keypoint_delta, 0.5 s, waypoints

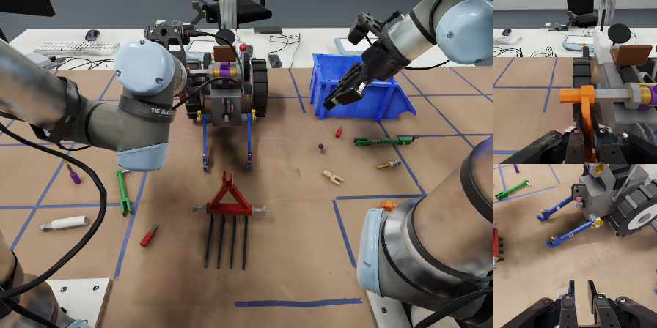R 197 354 569, -55 81 19, 32 -1 95, 19. L -151 348 639, -3 53 85, 100 -2 5, 10. Camera 562, 1 70 71, 100 -1 0

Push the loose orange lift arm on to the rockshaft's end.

R500500500502500504499500496 L525501501490500500511500501
